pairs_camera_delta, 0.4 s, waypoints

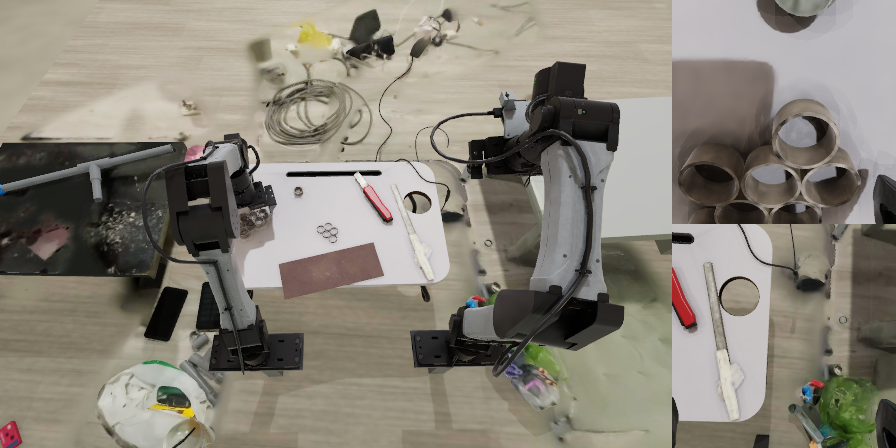R 308 -113 680, 1 4 100, 100 -5 -1, 98. L -231 -28 979, 3 52 86, 95 -28 14, 98. Camera 848, -2 -50 -86

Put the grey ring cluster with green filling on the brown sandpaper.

R: position x=+0 y=+0 z=+0 | L: position x=-5 y=-45 z=-21 rotation rx=+0.3 ry=-0.2 rz=-0.6 grip=-1
